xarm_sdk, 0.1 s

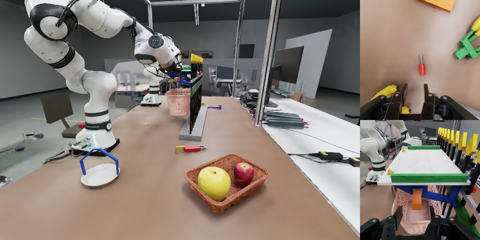R 352 -177 390, 7 88 -46, 100 -5 5, 52. L 363 447 84, -1 0 -100, 93 36 -1, 33. Camera 556 -1301 454, -14 94 -32, 99 14 0
right.set_servo_cartesian([351.8, -176.8, 390.2, 174.1, -62.3, 92.2])
right.set_gripper_position(502)
left.set_servo_cartesian([363.3, 447.5, 84.0, -179.4, -0.2, 111.1])
left.set_gripper_position(321)

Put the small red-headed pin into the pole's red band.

right.set_servo_cartesian([351.6, -176.8, 390.0, 174.0, -62.3, 92.2])
left.set_servo_cartesian([372.6, 451.3, 80.7, -180.1, 0.1, 110.8])
left.set_gripper_position(328)
